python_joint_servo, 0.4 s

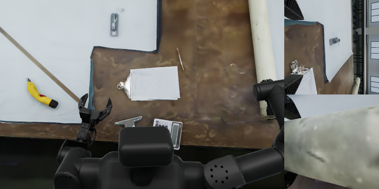R joints -82 -72 103 -73 102 -46 18, 478 -660 38, 37 -47 -80, -2 86 -52, 94. L joints 47 14 7 -148 13 23 0, 367 229 139, 95 -14 -29, -15 -99 -1, 108. Camera 16 -5 1255, 30 2 -95, 5 -100 -1
right.servo_j([-1.432, -1.261, 1.800, -1.270, 1.774, -0.797, 0.315])
right.gripper.move(0.094)
left.servo_j([0.817, 0.253, 0.117, -2.574, 0.232, 0.404, -0.005])
left.gripper.move(0.108)

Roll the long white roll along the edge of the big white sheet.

right.servo_j([-1.422, -1.246, 1.796, -1.252, 1.769, -0.783, 0.327])
right.gripper.move(0.108)
